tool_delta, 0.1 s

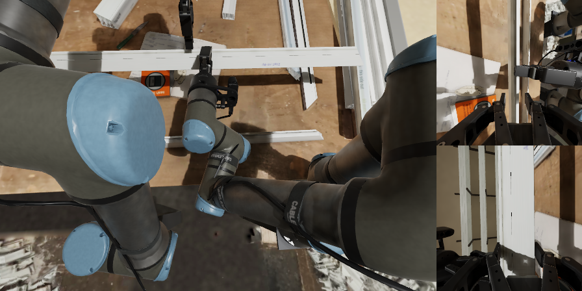R -13 514 434, 8 29 95, 2 96 -29, 64. L -69 469 453, 3 90 -43, 6 -43 -90, 42. Camera 728, 3 96 29, 100 -3 0

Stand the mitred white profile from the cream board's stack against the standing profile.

R500500500500500500461 L500500509500500500499
